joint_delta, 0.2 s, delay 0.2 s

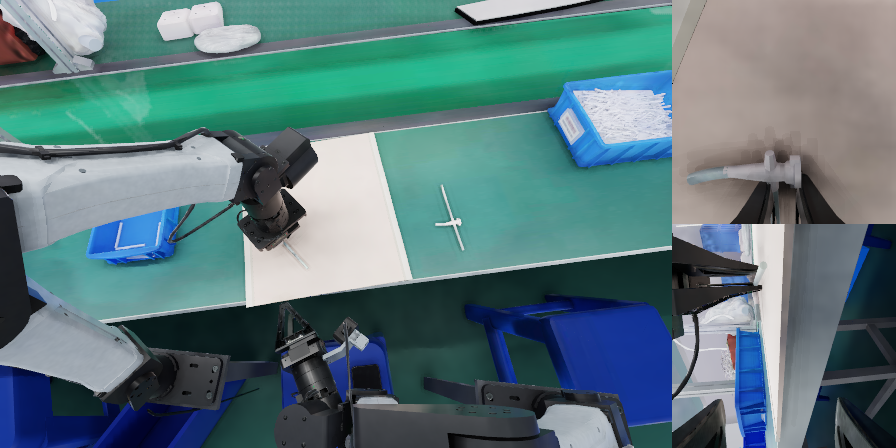R joints 95 136 45 70 64 108, 114 107 8, 86 49 -15, -13 -9 -99, 55. L joints -33 103 62 -48 -2 -81, 259 146 17, 2 2 -100, 73 -68 0, 14. Camera 49 -4 556, 41 8 -91, 9 -100 -5

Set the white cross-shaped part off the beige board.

R501507506517517501501 L498505501504502498486
